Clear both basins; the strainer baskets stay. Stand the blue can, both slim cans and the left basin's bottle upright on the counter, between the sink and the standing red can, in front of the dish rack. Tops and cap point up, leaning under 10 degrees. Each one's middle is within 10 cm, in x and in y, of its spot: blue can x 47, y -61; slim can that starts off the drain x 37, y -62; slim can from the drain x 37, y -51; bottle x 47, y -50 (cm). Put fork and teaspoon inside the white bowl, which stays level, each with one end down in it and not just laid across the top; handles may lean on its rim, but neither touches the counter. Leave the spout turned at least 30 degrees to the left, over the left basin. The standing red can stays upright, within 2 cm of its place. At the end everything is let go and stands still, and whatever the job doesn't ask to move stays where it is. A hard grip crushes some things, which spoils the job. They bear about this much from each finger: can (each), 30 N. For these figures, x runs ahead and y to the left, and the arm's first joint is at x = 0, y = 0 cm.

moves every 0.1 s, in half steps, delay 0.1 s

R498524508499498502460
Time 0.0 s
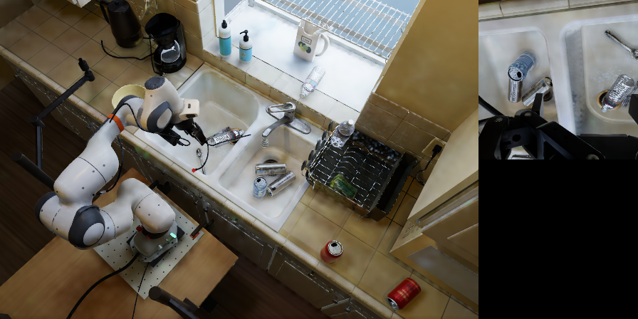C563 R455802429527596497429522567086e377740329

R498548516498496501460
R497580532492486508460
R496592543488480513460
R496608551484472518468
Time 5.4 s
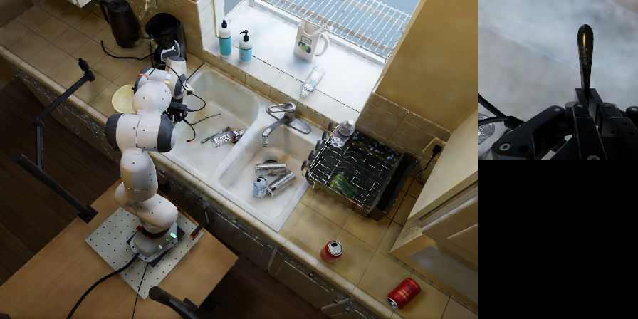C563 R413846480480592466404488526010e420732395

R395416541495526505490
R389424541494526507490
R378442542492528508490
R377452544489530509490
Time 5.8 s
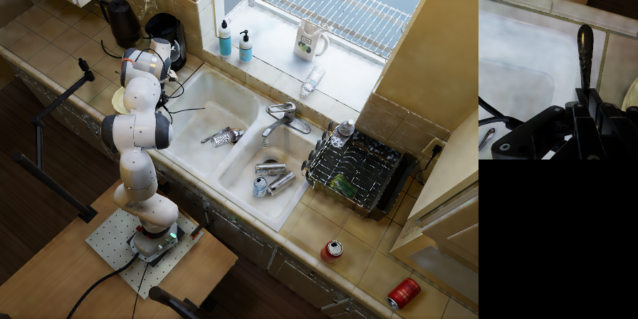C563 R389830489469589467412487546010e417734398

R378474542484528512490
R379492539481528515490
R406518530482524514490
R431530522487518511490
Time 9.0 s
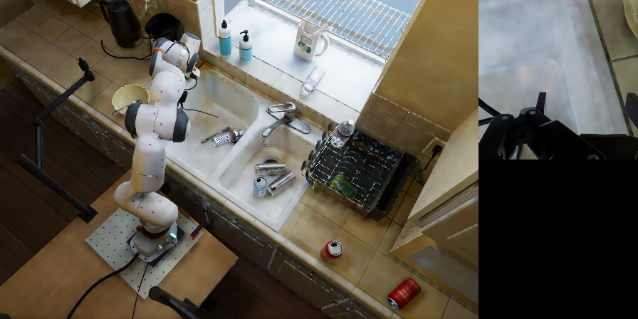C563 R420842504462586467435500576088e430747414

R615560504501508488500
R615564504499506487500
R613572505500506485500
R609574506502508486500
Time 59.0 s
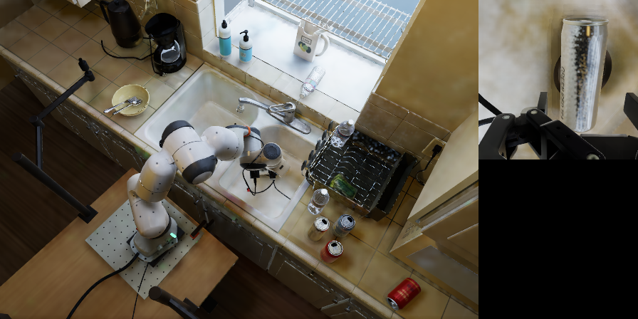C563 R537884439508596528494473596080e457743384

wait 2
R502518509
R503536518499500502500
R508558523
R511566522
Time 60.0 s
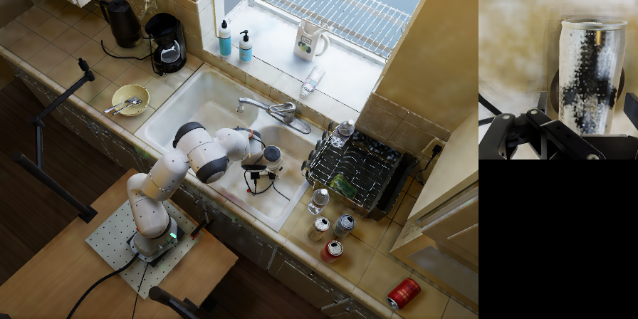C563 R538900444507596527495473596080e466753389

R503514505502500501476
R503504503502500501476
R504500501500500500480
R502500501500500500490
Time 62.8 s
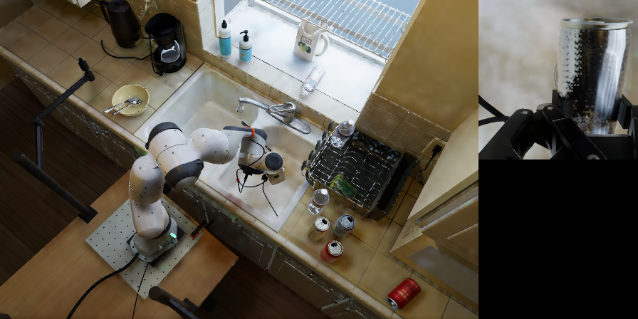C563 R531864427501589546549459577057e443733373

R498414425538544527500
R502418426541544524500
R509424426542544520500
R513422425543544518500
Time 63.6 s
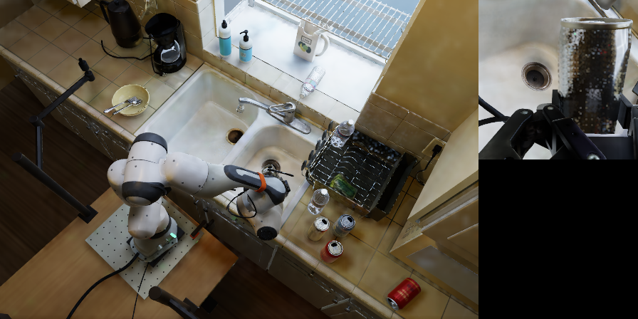C563 R538832395524551583590456501057e429727360

R529452411544546513500
R531464407546548515500
R536480402544548514500
R542490402542546512500
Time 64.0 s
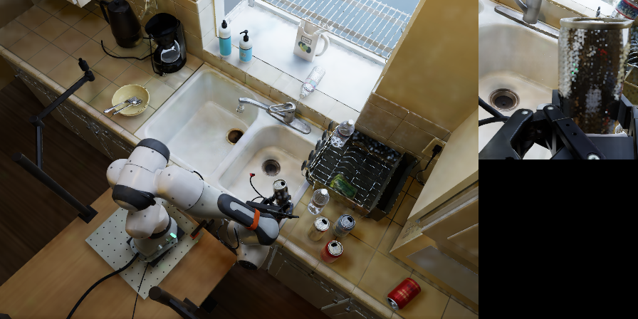C563 R544824374550527582586474457057e429727356

R550496410540542511500
R555500416537538508500
R549510437527530508500
R538520453519522505500
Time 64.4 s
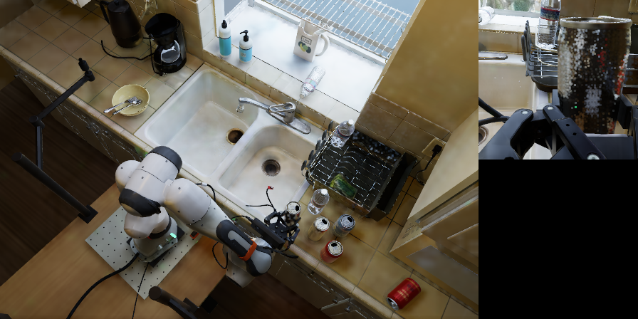C563 R555825355571511569570497429057e437730352

R522532475510512503500
R513538485504506499500
R505536495
R505528497
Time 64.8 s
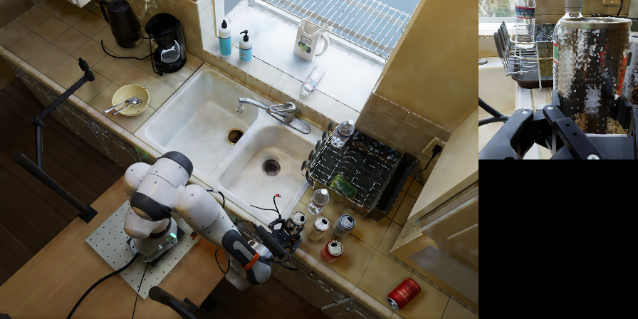C563 R557832353574509567567501426057e443733350

R505518497
R503514497
R502508499
hold
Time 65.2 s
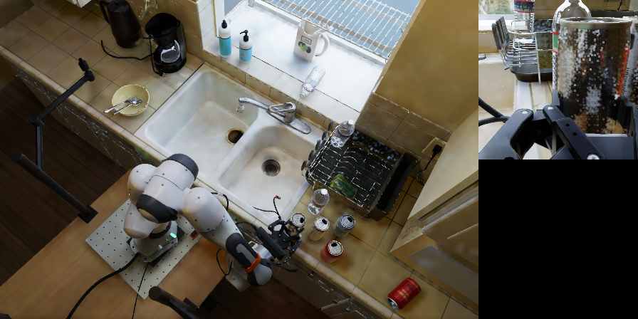C563 R557835353574509567567500426057e446734349

hold
hold
hold
hold
hold
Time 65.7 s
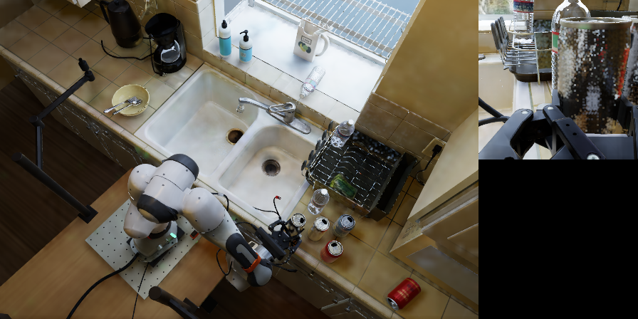C563 R557835353574509567567500426057e446734349

hold
R500500500500500500519
R500500500500500500519
R501500498500500500516
R499500498500500500507
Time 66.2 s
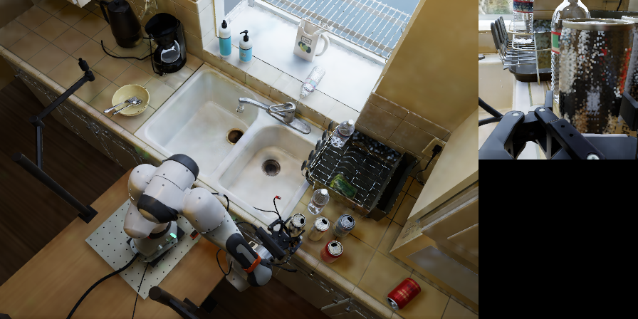C563 R557835353574509567567500426076e446734349

R482498482
R465496469
R446490456
R442486455
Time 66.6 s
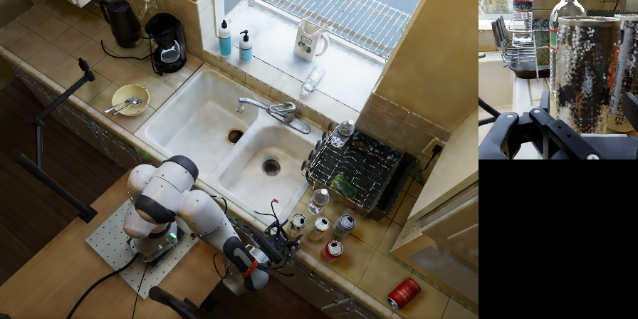C563 R550834345574509566567500425076e443733348

R444472457
R445456458
R455440467
R465438476
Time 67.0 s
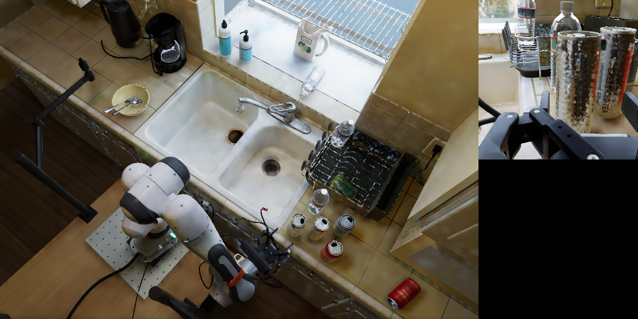C563 R541824337574509566567500425076e434730347

R479450492
R488462497
R494480500
R496496499
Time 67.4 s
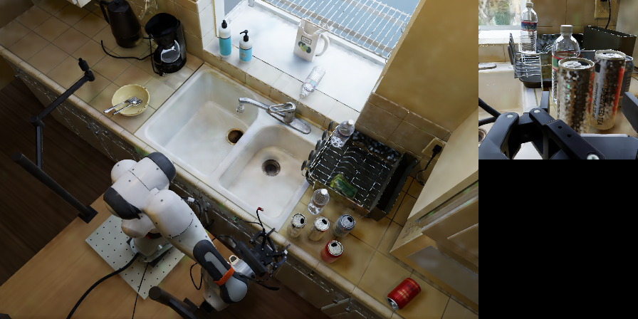C563 R539817336574509567567500426076e427728349

R496504501
hold
hold
hold
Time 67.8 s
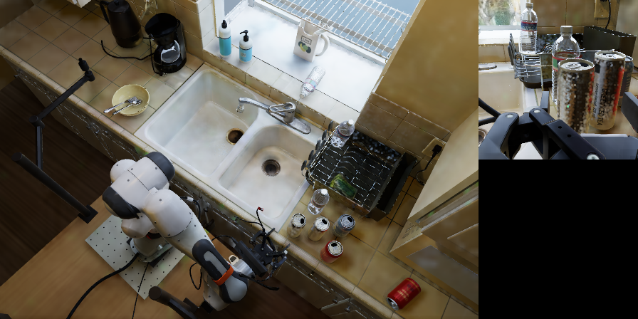C563 R539818336574509567567500426076e427727349

hold
hold
hold
hold
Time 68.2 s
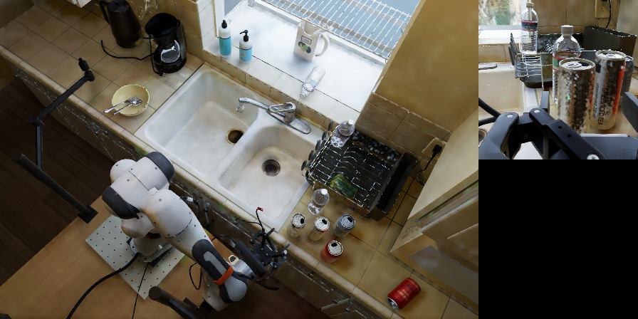C563 R539818336574509567567500426076e427727349

hold
hold
hold
hold
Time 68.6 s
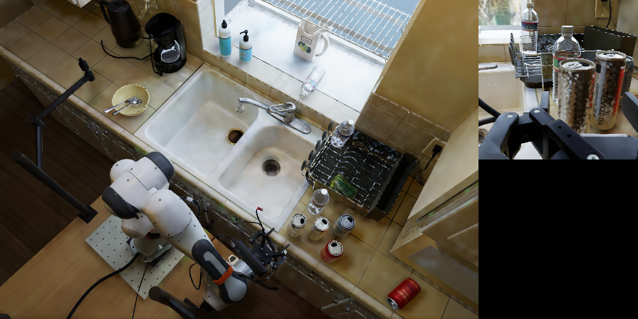C563 R538818336574509567567500426076e426727349

hold
hold
hold
hold
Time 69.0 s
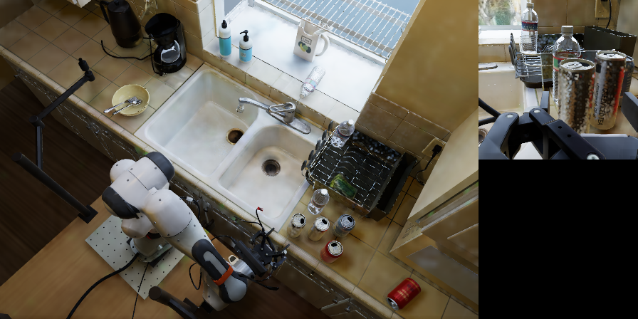C563 R538818336574509567567500426076e426727349

done
